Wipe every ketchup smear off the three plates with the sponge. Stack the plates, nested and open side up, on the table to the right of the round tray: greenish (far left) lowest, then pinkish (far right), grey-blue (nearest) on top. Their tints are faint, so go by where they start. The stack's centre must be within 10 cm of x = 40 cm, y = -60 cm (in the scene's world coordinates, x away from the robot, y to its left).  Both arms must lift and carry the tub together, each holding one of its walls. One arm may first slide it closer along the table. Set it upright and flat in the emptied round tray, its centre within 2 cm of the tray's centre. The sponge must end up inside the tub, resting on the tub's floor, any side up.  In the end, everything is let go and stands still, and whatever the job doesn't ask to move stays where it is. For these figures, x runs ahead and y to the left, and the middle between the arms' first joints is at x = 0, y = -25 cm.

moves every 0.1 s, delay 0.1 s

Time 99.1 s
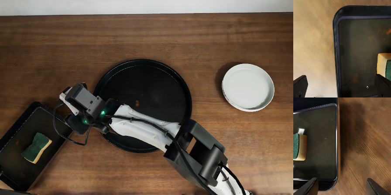C568 R442709316440578518555524580053 L384708269494596529554479581076

R494495499503500500500 L486488501502499506500
R494495499503500500500 L486488501502499506500
R494495499503500500500 L486488502502499506500
R494495499504501500500 L487488502502499506500
R494495499504501499500 L488489502501500505500
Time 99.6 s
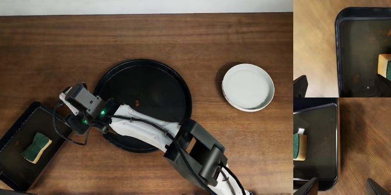C568 R442709316440578518555524580053 L384708268493595529554479582076

R494495499503501499500 L489489502501500505500
R494495499503500500500 L489489502501500505500
R494495499503500500500 L490490502501500505500
R494495499503500500500 L490490502501500505500
R494495499503500500500 L490490502501500505500
R494495499503501500500 L490490502501500505500
R495495499503501500500 L490490502501500505500
R495495499503501500500 L491491502501500504500
R494495499503500500500 L494493501501500503500
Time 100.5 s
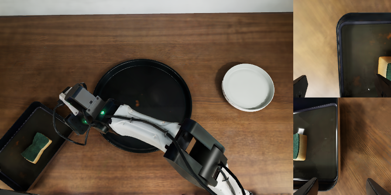C568 R442709316441578518555523580053 L382707269490595529554480582076

R494495499503500500500 L497495501
R494495499503500500500 L498497501
R494495499503500500500 L498497500
R495495499503501500500 L498497500
R495496499503500500500 L498497500
